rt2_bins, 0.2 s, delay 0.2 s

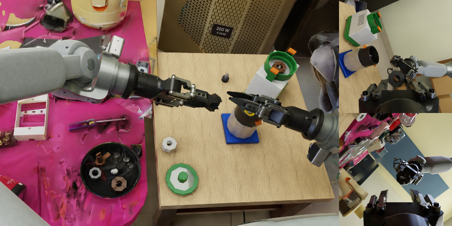R 422 -59 225, 34 94 8, -73 21 65, 48. L 411 -6 221, -11 -96 -27, -29 -23 93, 36. Camera 3 205 869, 50 -16 -85, -9 -99 14

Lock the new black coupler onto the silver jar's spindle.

0 128 128 128 128 128 128 131 133 128 132 124 133 129 255
